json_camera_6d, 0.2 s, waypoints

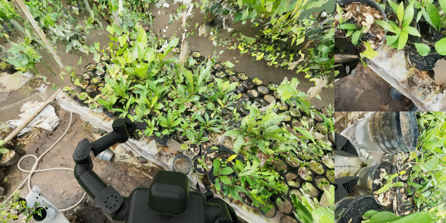R 242 520 1334, -15 -50 86, 99 -13 9, 37. L -243 184 1413, 12 42 90, 10 90 -43, 6. Camera 1504, 1 -56 -83
{"right": {"position": [0.242, 0.520, 1.334], "rotation": [-0.068, -0.858, -0.510, 0.987, -0.134, 0.093], "gripper": 0.037}, "left": {"position": [-0.243, 0.184, 1.413], "rotation": [0.987, -0.146, -0.067, 0.104, 0.896, -0.431], "gripper": 0.006}}

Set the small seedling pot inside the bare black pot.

{"right": {"position": [0.243, 0.520, 1.334], "rotation": [-0.066, -0.852, -0.519, 0.986, -0.134, 0.094], "gripper": 0.037}, "left": {"position": [-0.278, 0.170, 1.428], "rotation": [0.984, -0.176, -0.038, 0.144, 0.896, -0.420], "gripper": 0.000}}
